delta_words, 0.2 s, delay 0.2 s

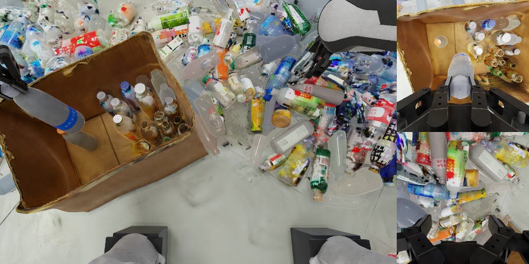R 313 570 377, -7 100 0, -32 -2 -95, 85. L -373 393 208, 7 100 -1, 92 -6 38, 25. Camera 938, -1 96 29, 100 1 0

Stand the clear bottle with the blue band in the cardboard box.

R right 48 down 111 near 5 tipnear 1 cw 8 tipright 4 open 1 L left 45 down 123 near 55 tipaway 1 ccw 3 tipleft 5 close 25
